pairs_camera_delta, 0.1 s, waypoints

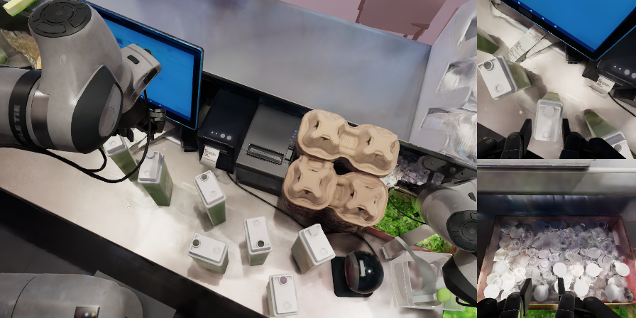R 470 78 884, 25 -12 96, 91 36 -19, 34. L -208 -50 713, -1 32 95, 100 -7 3, 40. Camera 906, 0 -45 -89

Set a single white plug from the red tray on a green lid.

R: position x=-6 y=+0 z=+6 rotation rx=-0.2 ry=-0.8 rz=-0.2 | L: position x=+0 y=+1 z=+0 rotation rx=-0.4 ry=-0.1 rz=+0.1 grip=-1
